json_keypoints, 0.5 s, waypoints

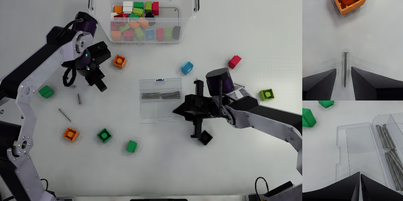R 267 -63 14, 10 68 -72, 99 -12 2, 0. L 383 194 22, 1 -1 -100, -80 -59 0, 20. Camera 119 6 751, 24 1 -97, -3 -100 -2
{"right": {"points": [255.6, -144.7, 100.7, 257.2, -61.4, 13.7, 277.0, -63.8, 14.1]}, "left": {"points": [382.3, 195.1, 142.1, 366.8, 182.4, 22.0, 399.3, 206.4, 22.1]}}

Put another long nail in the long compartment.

{"right": {"points": [252.6, -146.5, 96.4, 252.8, -64.7, 8.0, 273.0, -67.3, 8.0]}, "left": {"points": [382.4, 193.7, 129.8, 373.6, 186.8, 9.9, 389.7, 198.7, 9.7]}}
